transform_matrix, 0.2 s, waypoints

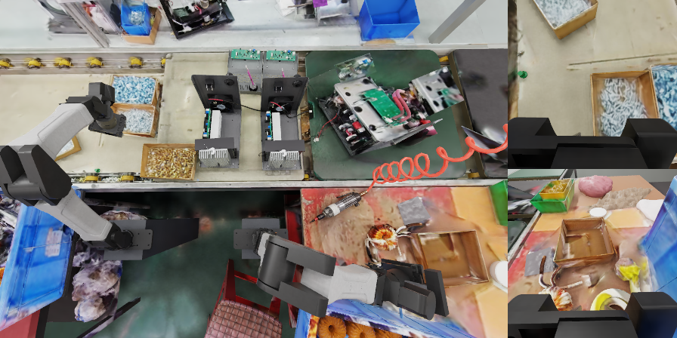R -89 -667 163, 1 -84 -55, -100 0 -1, 37. L 423 305 88, 14 50 -86, 99 -14 8, 32. Camera 82 -227 853, 23 0 -97, -1 -100 0
right matrix: -0.009 -1.000 0.007 -0.089 -0.550 -0.001 -0.835 -0.667 0.835 -0.012 -0.550 0.163; gripper: 0.037
left matrix: 0.085 0.987 0.138 0.423 0.857 -0.143 0.496 0.305 0.509 0.076 -0.858 0.088; gripper: 0.032

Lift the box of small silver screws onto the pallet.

right matrix: -0.009 -1.000 0.009 -0.089 -0.551 -0.003 -0.835 -0.667 0.835 -0.012 -0.551 0.163
left matrix: 0.014 0.990 0.141 0.433 0.863 -0.083 0.499 0.313 0.505 0.114 -0.855 0.094; gripper: 0.031
